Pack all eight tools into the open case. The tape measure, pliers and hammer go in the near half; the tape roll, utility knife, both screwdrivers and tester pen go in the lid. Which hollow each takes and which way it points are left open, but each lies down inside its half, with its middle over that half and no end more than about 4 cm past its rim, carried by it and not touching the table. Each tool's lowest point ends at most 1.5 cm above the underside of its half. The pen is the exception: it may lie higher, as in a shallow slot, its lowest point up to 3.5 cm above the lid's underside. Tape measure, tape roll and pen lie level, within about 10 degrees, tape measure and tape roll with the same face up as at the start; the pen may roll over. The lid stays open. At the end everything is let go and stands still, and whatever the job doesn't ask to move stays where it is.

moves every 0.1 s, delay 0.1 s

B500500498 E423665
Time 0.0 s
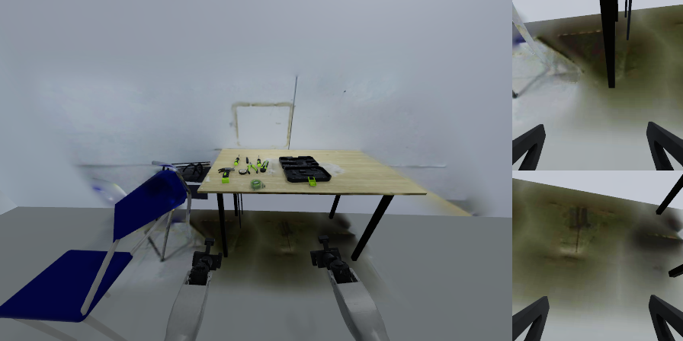C529 R587686369507562578599484504089e581655218 L439689366488563577599516502089e453655216 E498533

R502500499 L502500501 E424666
R502501499 E459622
R502500500 E498548
R502500500 E500508
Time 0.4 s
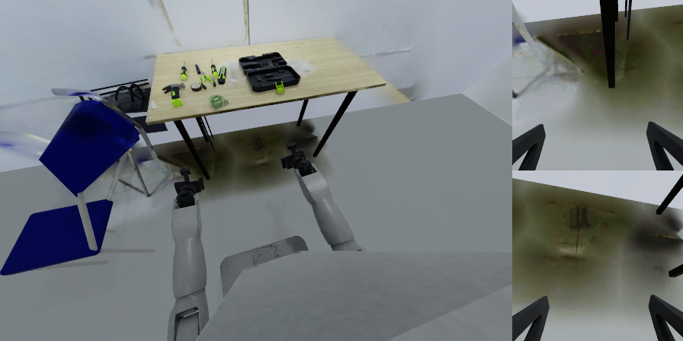C561 R550683375487562578595484529089e583652227 L408686334469563571595516527089e459652193 E485561

R502500501
hold
R502493500e501493500 L500493501e500493500
R502486500e501486500 L500486500e500486500
R502480500e501480500 L500480500e500480500
R502477500e501477500 L500477500e500477500
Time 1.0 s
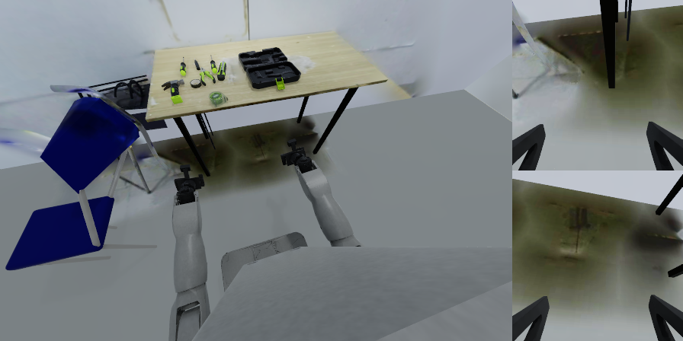C563 R550682375487562577595484529089e583651227 L408685334469563571595516527089e459651192 E485562

R502477500e501477500 L500477500e500477500
R502476500e501476500 L500477500e500477500
R501476501e500477500 L500477500e500477500
R501476500e500477500 L500476500e500477500
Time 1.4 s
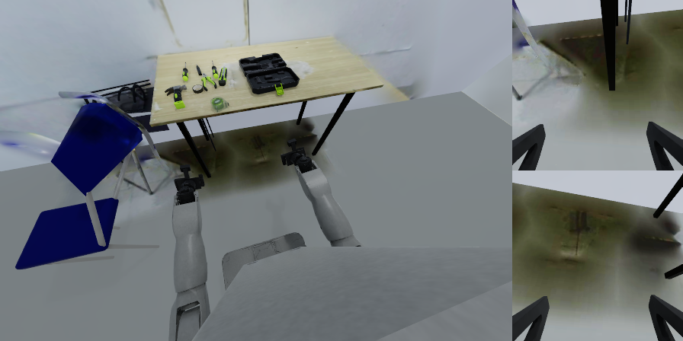C562 R551679377487562578594484529089e585649229 L410682336469563571595516528089e461649194 E485562

R501477500e500477500 L501476500e500477500
R501477500e500476500 L501477500e500476500
R500477500e500476500 L500477500e500476500
R500477500e500476500 L500476500e500476500
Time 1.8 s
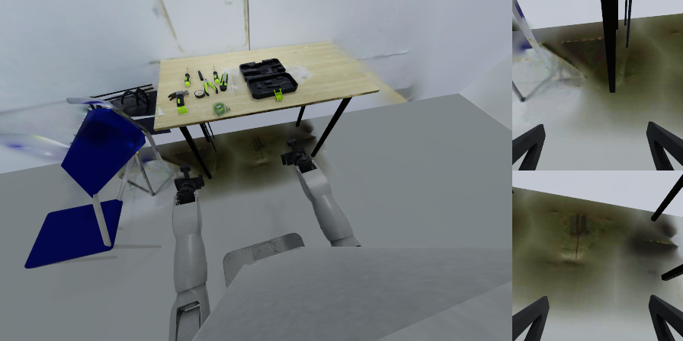C561 R550679379487562578595484528089e582649231 L408682340469563571595516526089e458649198 E485562

R500477500e500477500 L500476500e500477500
R501477500e500477500 L499477500e500477500
R501477500e501477500 L500477501e500477501
R501477500e500477500 L501477501e500477500
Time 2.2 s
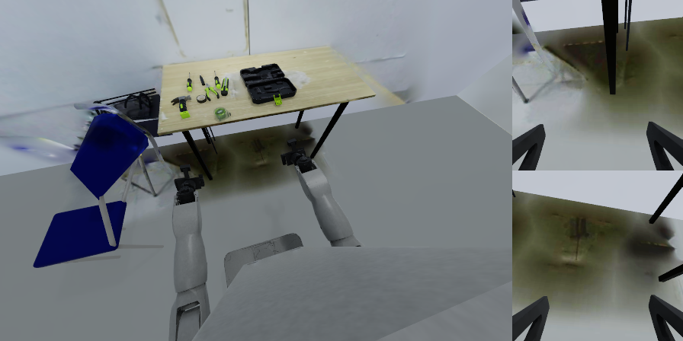C563 R550681375487562578595484528089e582651227 L408684334469563571595516527089e459651192 E485562

R501477501e500477500 L500477500e500477500
R500477500e500477500 L500477500e500477500
R500477500e500476500 L500477500e500476500
R501478500e500476500 L500477500e500476500
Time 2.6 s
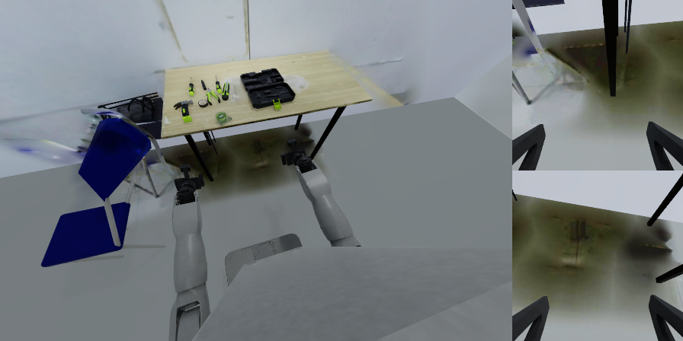C562 R543679380487562578594484529089e576648232 L401682339469563571595516528089e453649197 E485562

R501477500e500476500 L500477500e500477500
R500477500e501477500 L500477500e500477500
R500477500e500477500 L500476500e500477500
R501477500e500477500 L500477500e500477500
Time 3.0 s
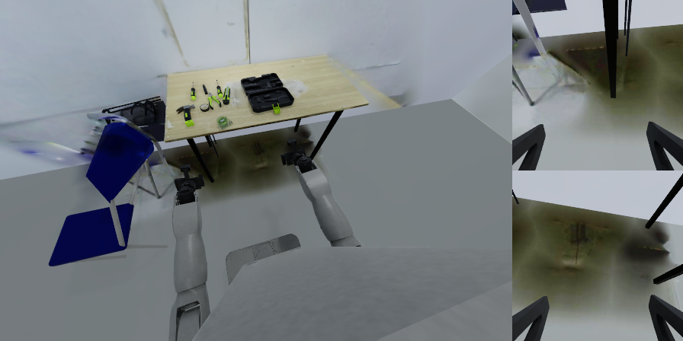C562 R549681376486562577594484530089e584650228 L408684333468563570594516529089e461650192 E485562

R501477500e500477500 L500477500e500477500
R500478500e500477500 L500477500e500477500
R500477500e500476500 L500477500e500476500
R501477500e501476500 L500477500e500476500
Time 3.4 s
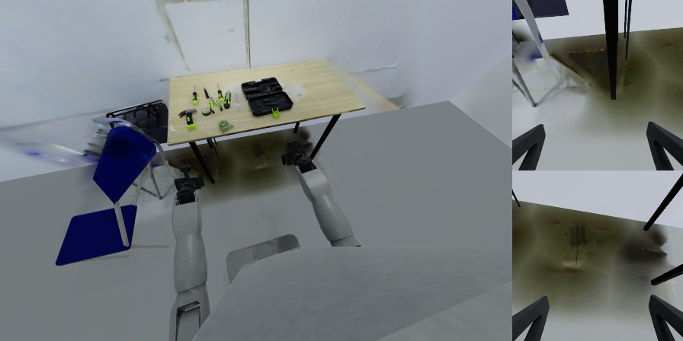C563 R549680375486562577594484530089e584650227 L408683332468563571594516528089e461650191 E485562

R501477500e501477500 L500477500e500477500
R501477500e500477500 L500477500e500477500
R500478500e500477500 L500477500e500477500
R500478500e500477500 L500477500e500477500
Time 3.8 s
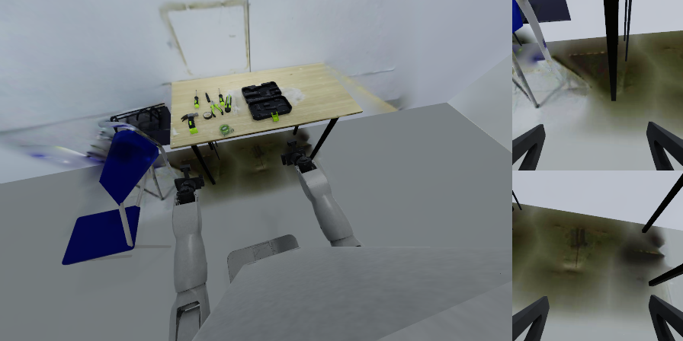C561 R549680378487562578595484528089e581649230 L407683339470563571595516526089e457649197 E485562

R501477500e500477500 L500476500e500477500
R501477500e500476500 L500477500e500476500
R500477500e500476500 L500477500e500476500
R500477500e500476500 L500477500e500477500
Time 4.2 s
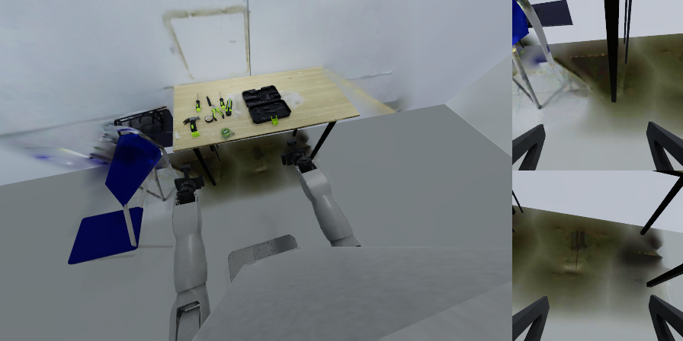C562 R551679375487562578595484528089e584649227 L409682335469563571595516527089e460649193 E485562

R501477500e501477500 L500477500e500477500
R501477500e501477500 L500477500e500477500
R500477500e500477500 L500477500e500477500
R500477500e500477500 L500477500e500477500
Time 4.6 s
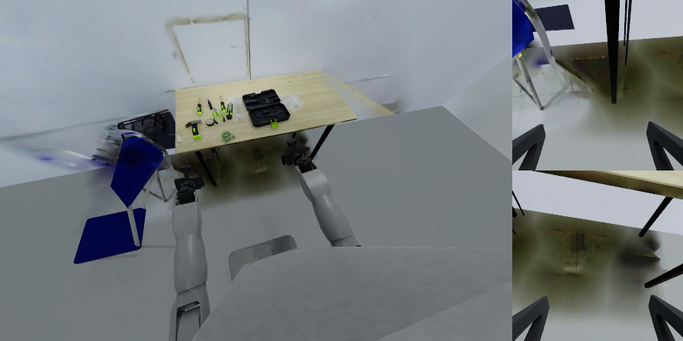C562 R555679376487562578595484528089e588649228 L413683336469563571595516527089e464649194 E485562

R501478500e500477500 L500476500e500477500
R501477500e500477500 L500476500e500477500
R500477500e500476500 L500477500e500476500
R500477500e500476500 L500477500e500476500
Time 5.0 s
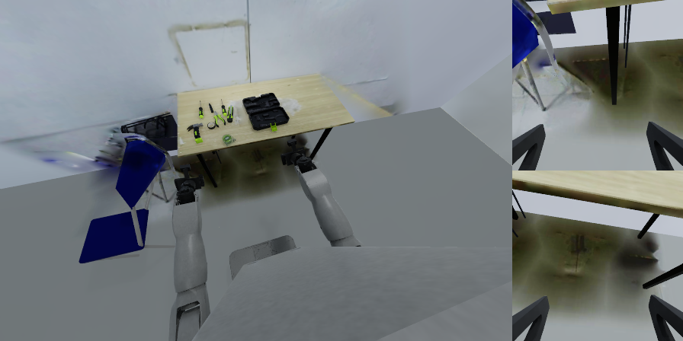C562 R551678378488562578595484528089e582648230 L408682339470563571595516526089e458649196 E485562

R500482500e500482500 L500482500e500482500
R501489500e500489500 L500489500e500489500
R501496500e500494500 L500495500e500494500
Re500496500 L500498500e500496500
